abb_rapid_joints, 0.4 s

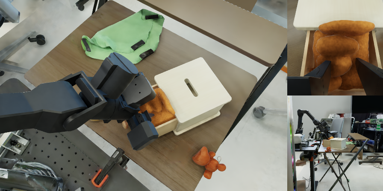R joints -11 99 52 -4 8 10, 409 -107 105, 58 -27 -77, -42 -91 0, 32. Camera 243 -241 610, 34 29 -90, 65 -76 0
MoveAbsJ [-11.3,99.2,52.2,-4.1,8.4,10.2], vmax, fine, tool0;
g_MoveTo 31.5;

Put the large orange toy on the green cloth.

MoveAbsJ [-12.8,101.8,73.0,-35.0,5.0,10.6], vmax, fine, tool0;
g_MoveTo 26.5;
